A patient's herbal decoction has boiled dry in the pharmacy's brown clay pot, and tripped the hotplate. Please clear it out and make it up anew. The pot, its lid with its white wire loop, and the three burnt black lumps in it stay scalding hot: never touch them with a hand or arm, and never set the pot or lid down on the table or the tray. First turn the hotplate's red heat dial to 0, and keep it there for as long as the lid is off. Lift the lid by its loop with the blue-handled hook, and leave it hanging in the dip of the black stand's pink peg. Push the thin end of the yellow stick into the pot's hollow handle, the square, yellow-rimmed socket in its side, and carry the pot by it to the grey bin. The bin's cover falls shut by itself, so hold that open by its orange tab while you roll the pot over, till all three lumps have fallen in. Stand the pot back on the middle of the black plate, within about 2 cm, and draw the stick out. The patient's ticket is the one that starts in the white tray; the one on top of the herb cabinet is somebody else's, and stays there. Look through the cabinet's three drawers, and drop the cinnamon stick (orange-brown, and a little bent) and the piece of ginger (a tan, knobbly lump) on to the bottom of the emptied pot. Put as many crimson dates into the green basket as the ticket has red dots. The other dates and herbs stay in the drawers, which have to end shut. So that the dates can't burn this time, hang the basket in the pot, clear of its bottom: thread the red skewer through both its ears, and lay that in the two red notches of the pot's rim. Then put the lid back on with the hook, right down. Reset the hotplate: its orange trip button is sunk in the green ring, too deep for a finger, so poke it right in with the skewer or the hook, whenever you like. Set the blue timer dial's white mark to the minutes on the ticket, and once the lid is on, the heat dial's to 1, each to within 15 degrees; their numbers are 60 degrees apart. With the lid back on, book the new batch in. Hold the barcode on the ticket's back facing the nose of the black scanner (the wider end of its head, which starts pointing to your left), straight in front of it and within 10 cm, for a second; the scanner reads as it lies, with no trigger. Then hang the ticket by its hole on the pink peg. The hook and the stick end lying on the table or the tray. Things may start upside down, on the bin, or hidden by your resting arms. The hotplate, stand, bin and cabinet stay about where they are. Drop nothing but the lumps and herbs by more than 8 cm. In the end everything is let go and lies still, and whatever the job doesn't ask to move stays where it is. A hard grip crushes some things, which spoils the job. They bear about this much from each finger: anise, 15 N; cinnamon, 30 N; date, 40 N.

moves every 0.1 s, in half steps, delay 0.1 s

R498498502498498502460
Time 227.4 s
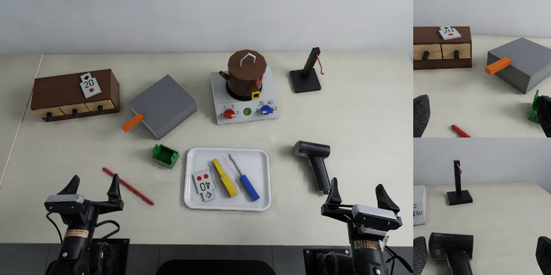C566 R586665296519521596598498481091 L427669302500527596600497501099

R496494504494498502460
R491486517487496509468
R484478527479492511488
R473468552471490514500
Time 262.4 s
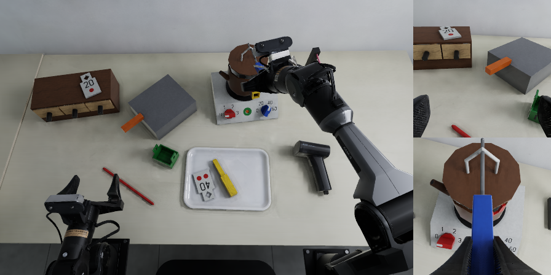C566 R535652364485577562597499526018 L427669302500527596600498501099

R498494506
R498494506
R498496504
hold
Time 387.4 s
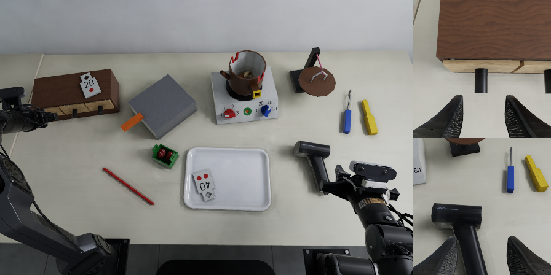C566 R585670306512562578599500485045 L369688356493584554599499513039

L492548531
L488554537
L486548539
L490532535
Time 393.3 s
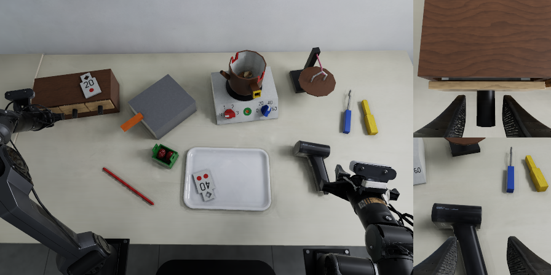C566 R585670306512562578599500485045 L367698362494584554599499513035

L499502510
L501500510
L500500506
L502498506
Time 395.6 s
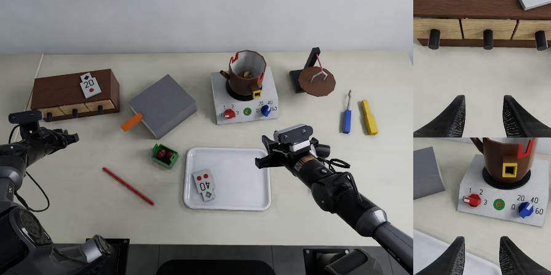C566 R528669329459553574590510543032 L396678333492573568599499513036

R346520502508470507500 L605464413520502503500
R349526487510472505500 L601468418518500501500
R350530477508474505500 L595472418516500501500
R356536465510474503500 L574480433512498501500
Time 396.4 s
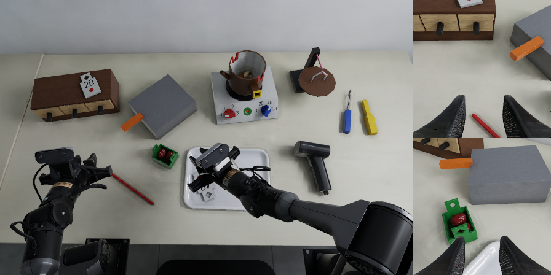C566 R483683318436547561572508569032 L419668315491560579599500511036

R385556421512480501500 L503506490
R398558414512480501500 L499508492
R406560410512480501500 L500508494
R425552417512484501500 L500508494
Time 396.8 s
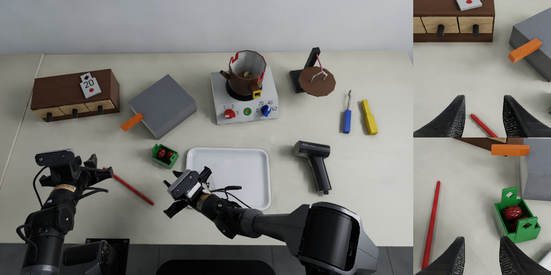C566 R466693303429545555563504578032 L419668315490560579599500512036

R439544428512486501500 L500508494
R461530450510492501500 L500506494
R474520470508496501500 L500504496
R485508487
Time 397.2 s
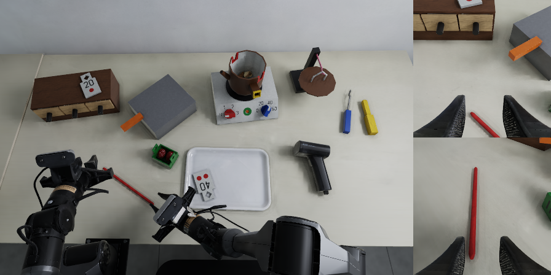C566 R458700292425543551556500583032 L419669314490561579599500512036

R494500498
R496498502
R498498504
R498498504
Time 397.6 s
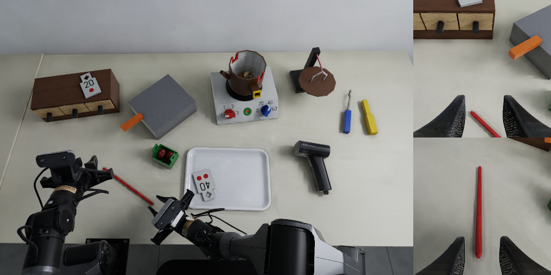C566 R457701292425542552557499582032 L419669314490561579599500512036

R498498504
R498498502
hold
hold
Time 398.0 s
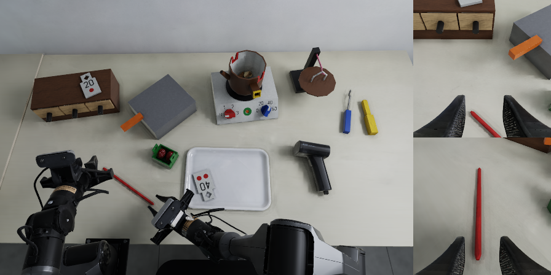C566 R457700292426541553557499582032 L419669314490561579599500512036

hold
hold
hold
R494506502
R488512505
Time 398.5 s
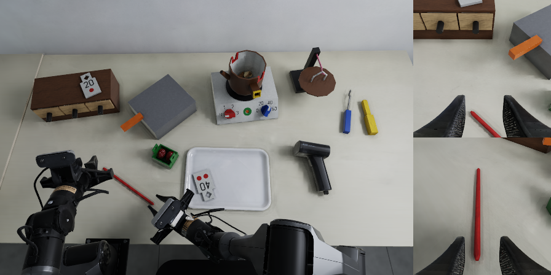C566 R457701292426541553557499582032 L419669314490561579599500512036

R473526514498498500500
R461538520
R457542525
R464546528
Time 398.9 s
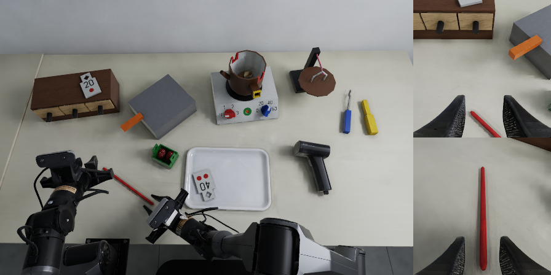C566 R451705294425540552556499583032 L419669314490561579599500512036

R473540524
R479534521
R487524515
R493518512
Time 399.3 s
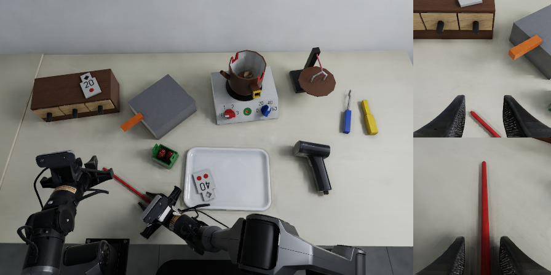C566 R446711297425540552556499583032 L419669314490561579599500512036

R497510508496500500467
R500508506496500500467
R502506504496500500482
R502504504498500498493
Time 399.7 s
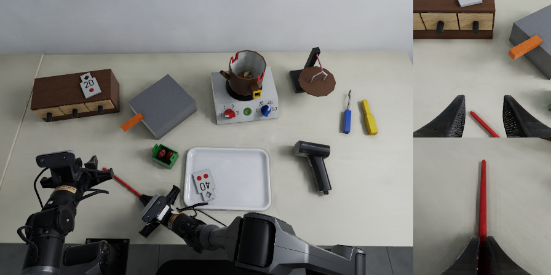C566 R446712297424540552556500583007 L419669314490561579599500512036

R502504504498500498493
R502506504498500498493
R502506504
R502504504
R502504502
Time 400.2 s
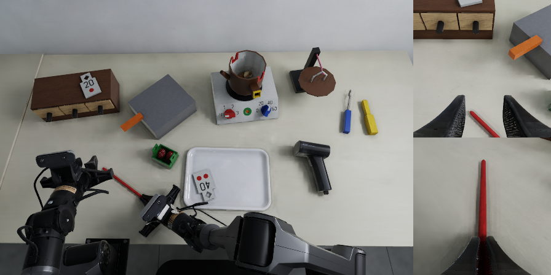C566 R446712298424540552556500583007 L419669314490561579599500512036

R504504500
R504504500
R502504500
R502504500
R502504500
R502504500
R502504500
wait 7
R502492500
R502484500
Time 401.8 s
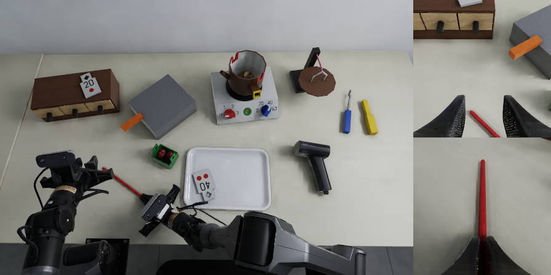C566 R446712298425540552557500582007 L419669314490561579599500512036

R504458500
R504434500
R528404504492502502493
R551376515486504505493
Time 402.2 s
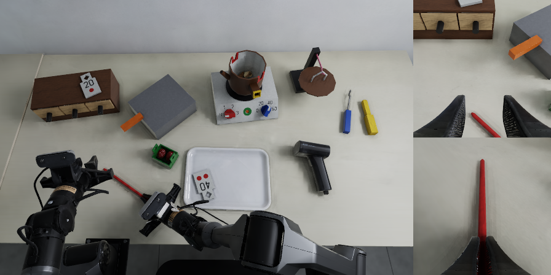C566 R448707297426546549556501583007 L419669314490561579599500512036

R575368539470512508493
R588372559460516506493
R591390582452524503493 L512508503500504500540
R590404601450528497493 L526518506500510500540
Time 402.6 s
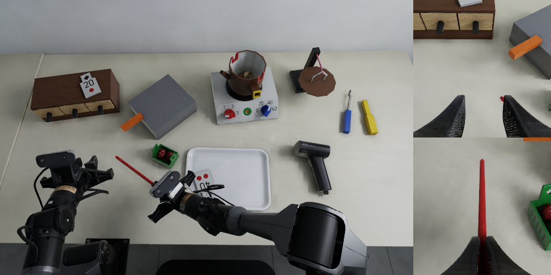C566 R463690306431557544564518575007 L420669314491561579599500512050

R596414600455530493493 L561540516502526498540
R602414596461532492493 L588560525502538498523
R613416583469532492493 L614576531504548496510
R619418575471536490493 L626580534504554496500
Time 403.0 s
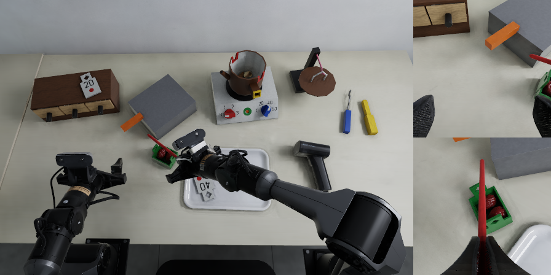C566 R481680320445574537578530556007 L432679316506562578600501491092

R633420568477542489493 L622574534506550496500
R647418575481550489493 L618568535508548496500
R643420551483548487493 L602554528508542496500
R641422537485546487493 L586544523508534496500
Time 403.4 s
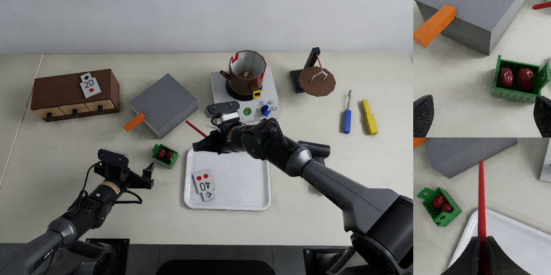C566 R508670331465587535593528525007 L452694321529562573593500463092

R644424525487548485493 L561530516506524496500
R645426517487548485493 L545520513504518498500
R615458517493542488493 L527508510504510498500
R583490521498534492493 L517500509504506498500
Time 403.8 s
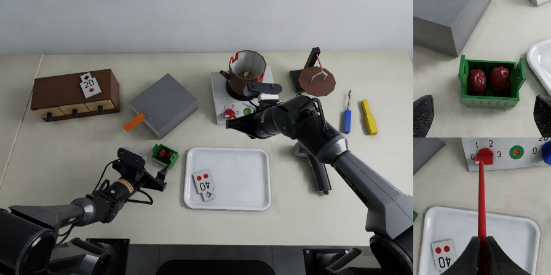C566 R531663333483593532598519497007 L457698322535562570589500455092

R538514526504518498493 L511496509
R510524525506508502493 L508496507
R494522524508502503493 L506498508
R488514525508500503493 L506498508
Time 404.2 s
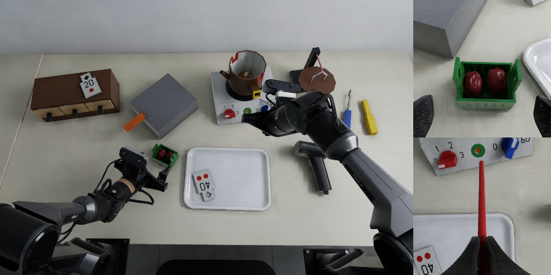C566 R535668334487594530598516491007 L458698322536561570589500454092

R487502523510500503493 L504496506
R487494519510500503493 L504496504
R489490519510500505493
R489490517510498505493
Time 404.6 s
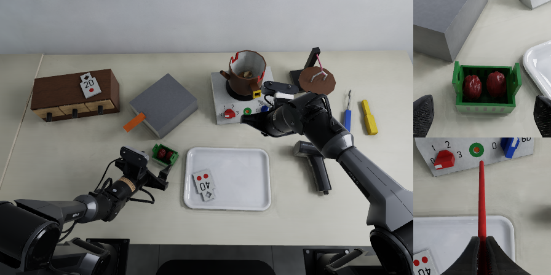C566 R535669334488594530598516491007 L459697323537560571589500454092

R487490517510498505493
R487490517510498505493
R489490513508498503493
R492492506
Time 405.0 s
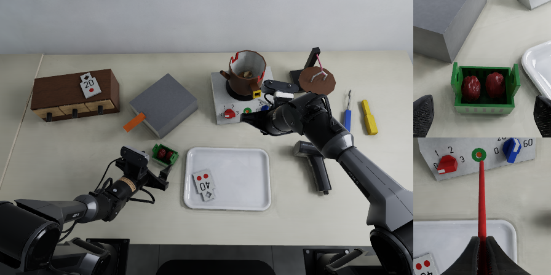C566 R535669336486593533598518491007 L459697323537560571589500454092

R494496502
R496496502
hold
hold
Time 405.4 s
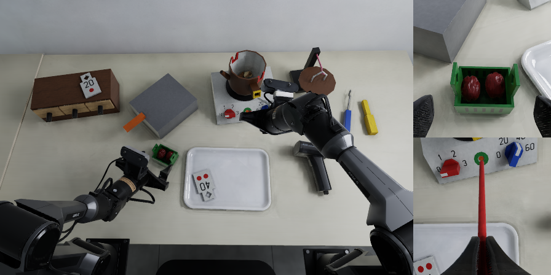C566 R534668336486593534598518491007 L459697323537561571589500454092

hold
L502508506
L505514510
L511530521500502500500
L516542533
L516546537
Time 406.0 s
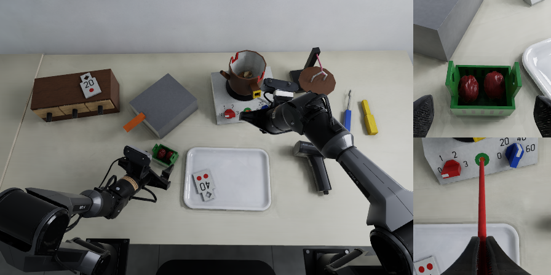C566 R534668337486593534598518491007 L461702325538562569588499453092

L516542537
L512534529
L507528524
L505520516
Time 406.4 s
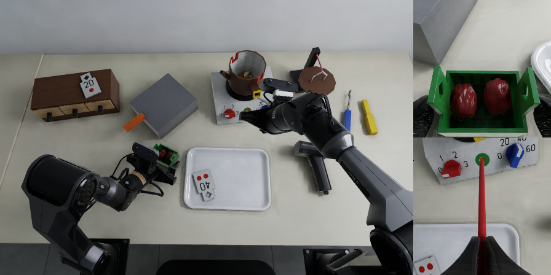C566 R534668337485593534598518492007 L463709330538561569588499452092

L503514512
L499506508502500500495
L496502504502500500495
L496500502502500500493
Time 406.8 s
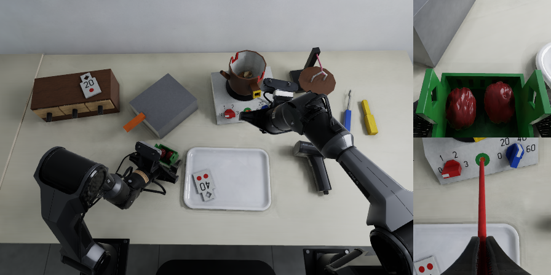C566 R534668337485593534598518492007 L464710331538561570588499452086

L496500502502500500493
L496502502502498502493
L496502500500498502493
L496502500500500500493
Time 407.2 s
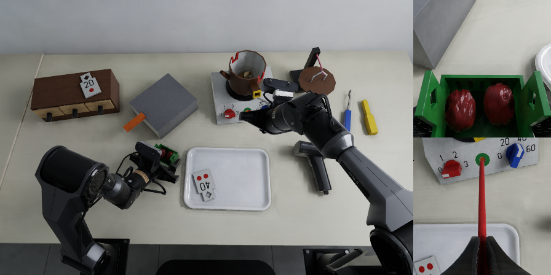C566 R534668337485593534598518492007 L464710332539560570588500452078

L496500500500498500493
L498500500500500500493
L498500498500500500493
L500500498500500500493
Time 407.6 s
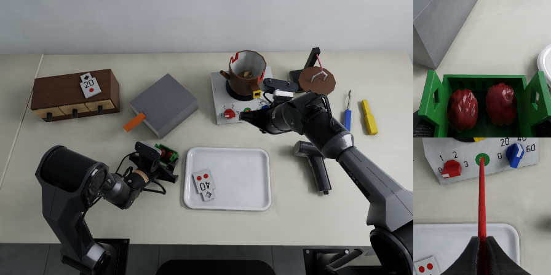C566 R534668337485593534598518492007 L464710332538560570588500452068

L500500498500500500493
L500500498500500500495
L500500498500500500495
L500500498500500500506
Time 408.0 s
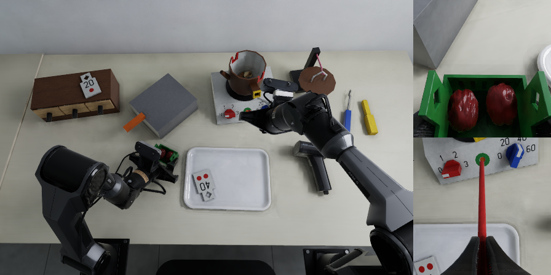C566 R534668337485593534598518492007 L464710332538560570588500452068

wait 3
R500502500
R502504502
R500512506
R501518510
R501522512
R499522512
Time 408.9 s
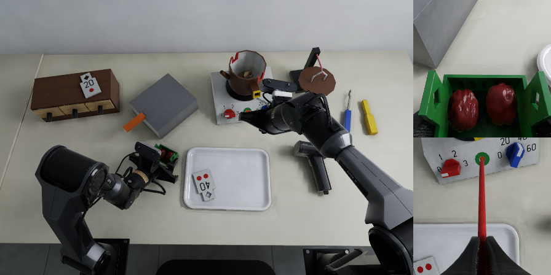C566 R534670337486593534598518492007 L464710332538560570588500452068

R499522510
R499522508
R501524508
R501524508
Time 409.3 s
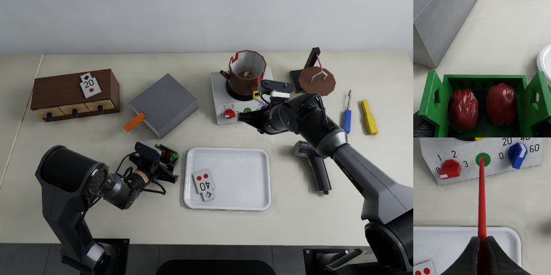C566 R533673338486593534598518493007 L464710332538560570588500452068

R501522508
R501520508
R500516506
R500514506
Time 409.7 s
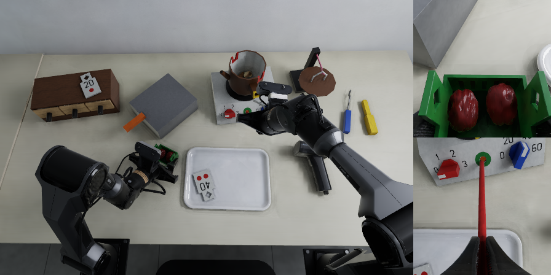C566 R533675339486593534598518493007 L464710332538560570588500452068

R500512506
R502510504
R502510504
R502510504
R502510504
R502510504
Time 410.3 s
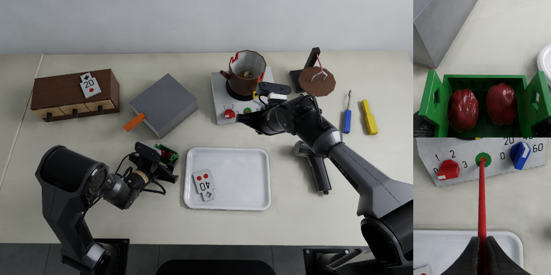C566 R533675340486593534598518493007 L464710332538560570588500452068

R502508502
R502506500
R502506500
R500504500
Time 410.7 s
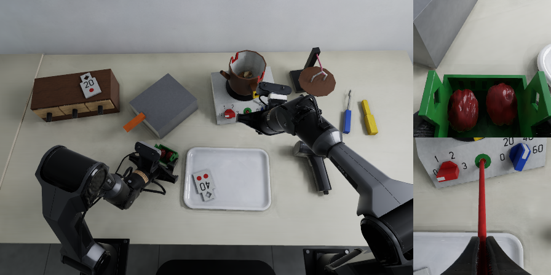C566 R533676340485593535598518492007 L464710332538560570588500452068

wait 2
R500504500
R500506502
R500508504
R501512508
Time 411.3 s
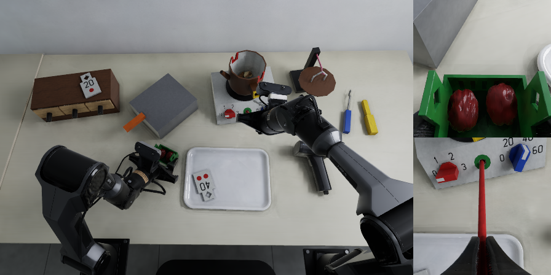C566 R533677341486592535598518492007 L464710332538560570588500452068

R501512508
R501510508
R501512508
R500500500
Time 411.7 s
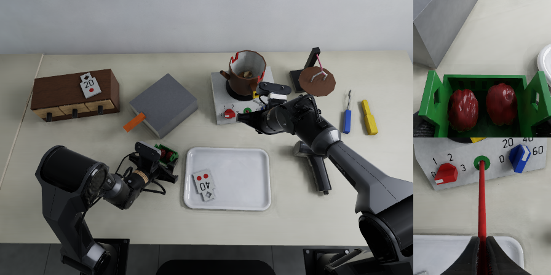C566 R533677341485592535598518492007 L464710332538560570588500452068

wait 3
R500498496 L500492500
R501492492 L500484500
R503478478 L504460500498500498500
R504466464 L508438499498502498500
R507456445 L537430490483510489500
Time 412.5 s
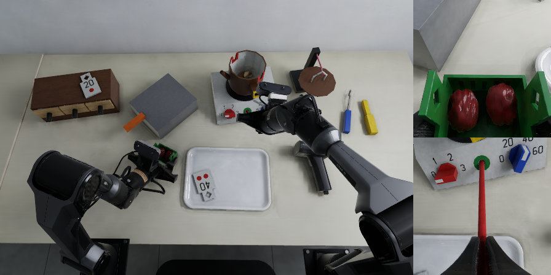C566 R534676339485593535598518492007 L464704331539561569588499452068

R506448434 L567430484471516482500
R504444432504498500493 L563440490467512488500
R502442434508494498493 L544448497470506498500
R499452456527476490493 L509444519485492509500
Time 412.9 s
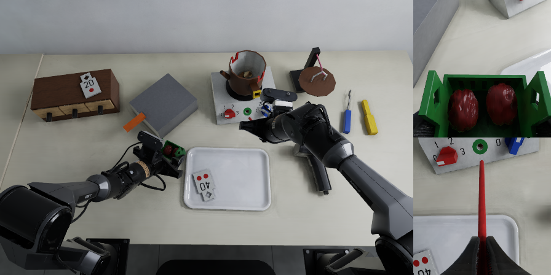C566 R534669329486592535598518494007 L473695329546569556585485449068

R494466474543460485493 L484432539497480516500
R492474493557448480493 L468406564513470517500
R486472503565440480493 L459382579523460515500
R482470507567438480493 L474382572527462508500
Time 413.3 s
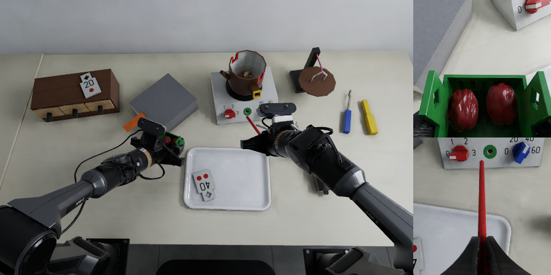C566 R534669326483583554597504524007 L469682338531569565592495461068

R480468507567438480493 L494392557526466504500
R478466505565436482493 L514424533522476501500
R476464503563432484493 L525446518520486501500
R476464502565432484493 L523462511516492499500
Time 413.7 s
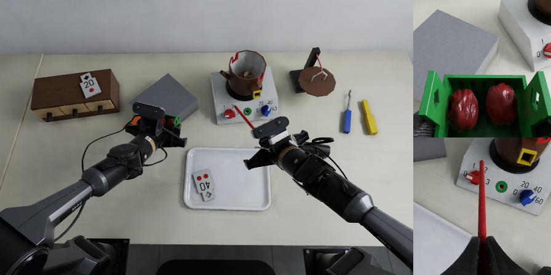C566 R532668327471568568584484551007 L471674342523564574596499471068

R480464503567436484493 L517470509512494497500
R480464503569442484493 L507476510508494499500
R478462501571444482493 L501480512506494500500
R480462501573442481493 L499482512506494500500
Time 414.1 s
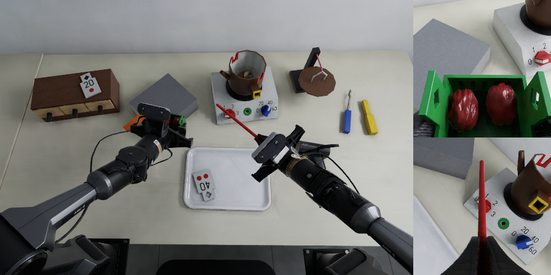C566 R530667327453548574560456567007 L474672342523562575596499471068

R480466499569442482493 L499482512506496500500
R478472495565440482493 L497484512506496500500
R475476492563438480493 L497484512506496502500
R479478491555446485493 L499486510
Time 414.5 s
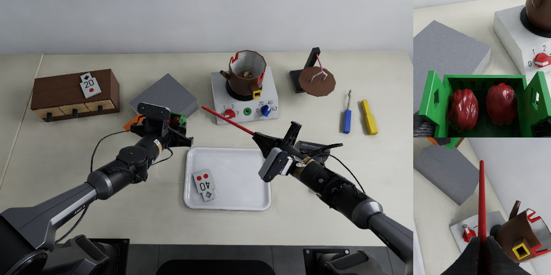C566 R527664327431527567529426560007 L473671343523560576596499472068

R481480491547454487493 L498490506
R486480493536466492493 L500496502
R488478499528476494493
R492480501516488497493
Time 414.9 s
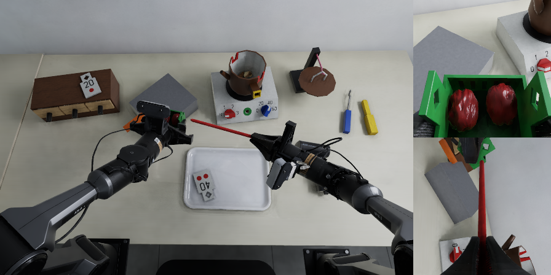C566 R525664326422521558515416551007 L473670343522560577596500473068

R494482502510494499493
R496482502506498502493
R498482502506498502493
R498482504
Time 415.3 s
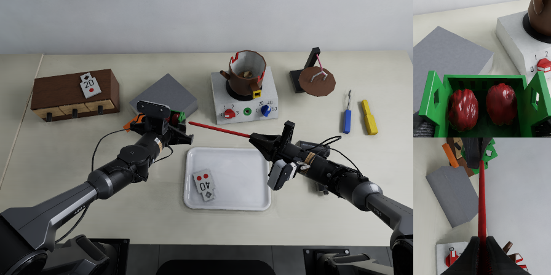C566 R525663326420520557513414549007 L473670343522560577596500473068

R498486502
R498490502
R500494500
R500494500
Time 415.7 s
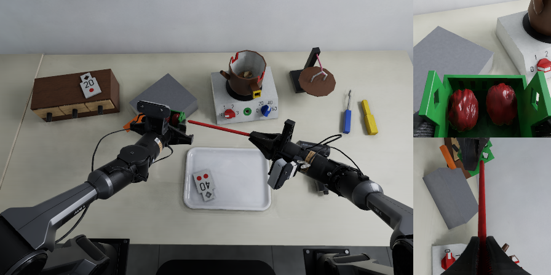C566 R525662326420519557514414548007 L473670343522560577596500473068

hold
hold
hold
hold
hold
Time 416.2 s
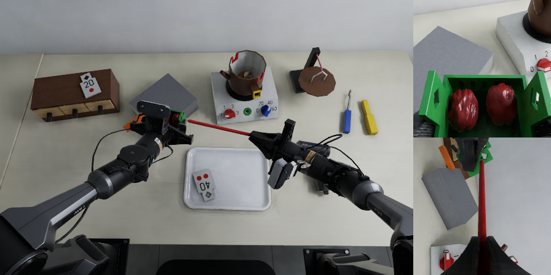C566 R525662326420519557514413548007 L473670343522560577596500473068

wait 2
L502502500
L506504498
L512504495500498500500
L514504495
L512504495502496502500
L512502497
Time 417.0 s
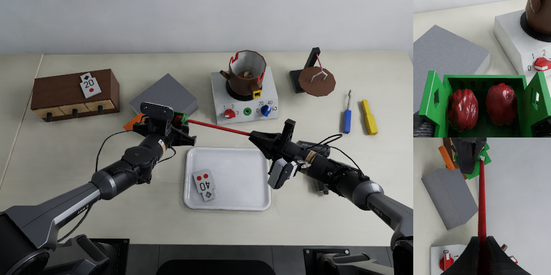C566 R525662326420519557514413548007 L476671342521560578597501474068

L514502497
L514500497
L510500497
L510500497
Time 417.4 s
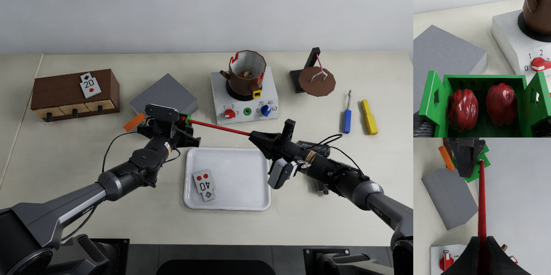C566 R525662326420519557514413548007 L478671342520559578597501474068

L512500497
L516500495
L512502495
L512502495
